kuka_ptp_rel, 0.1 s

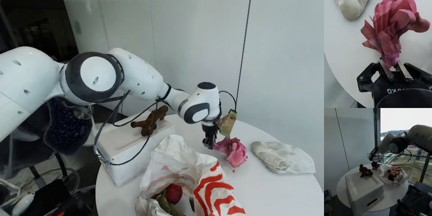R joints 10 63 -21 -71 31 143 -121, 797 -68 76, 23 0 -97, -96 -17 -23, 40. Camera 194 -377 605, 61 67 -43, 71 -70 -8

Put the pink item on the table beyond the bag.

PTP_REL {A1 -0.02, A2 0.46, A3 0.07, A4 0.46, A5 -0.04, A6 0.02, A7 0.19}
GRIP(0.5)
